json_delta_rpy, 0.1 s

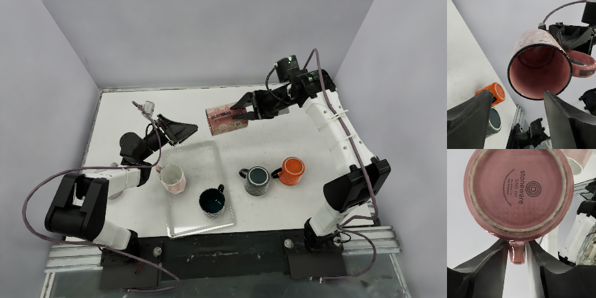R 323 -64 339, 21 71 -67, -86 -19 -47, 18. L 332 77 263, 54 -82 19, -47 -10 88, 57. Camera -139 -7 919, 51 -2 -86, -5 -100 -1

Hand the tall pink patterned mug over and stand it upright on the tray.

{"right": {"position": {"x": -0.3, "y": -0.2, "z": -0.1}, "rotation": {"roll": 0.1, "pitch": 0.1, "yaw": 0.1}, "grip": 0.00}, "left": {"grip": 0.68}}
